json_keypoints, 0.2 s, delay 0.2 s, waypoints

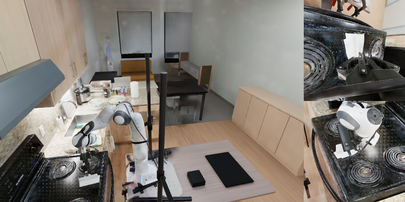R 435 -2 70, -10 60 -80, 4 80 60, 8. Camera 115 1016 1147, -18 -89 -42, -98 20 0
{"arm": {"points": [446.2, -73.8, 166.0, 433.9, -13.5, 62.0, 435.2, 9.2, 78.9]}}

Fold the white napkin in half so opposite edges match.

{"arm": {"points": [458.0, -100.9, 137.4, 446.7, -25.9, 43.8, 447.0, -11.3, 57.6]}}
